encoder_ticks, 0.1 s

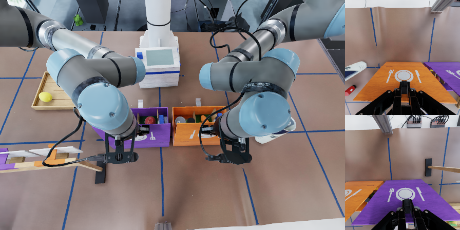R joints 54 -25 65 -108 130 42, 661 -109 246, -16 0 -99, -1 -100 1, 17. L joints -58 -151 -65 -68 -135 -31, 667 185 247, -23 1 -97, -3 -100 0, 17. Camera 850 -8 793, -43 7 -90, 7 100 5
2659,1767,2784,825,3522,2526,17,1385,326,1304,1276,508,1693,17

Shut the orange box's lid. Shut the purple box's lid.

2641,1721,2875,826,3490,2568,0,1400,381,1202,1256,536,1635,0
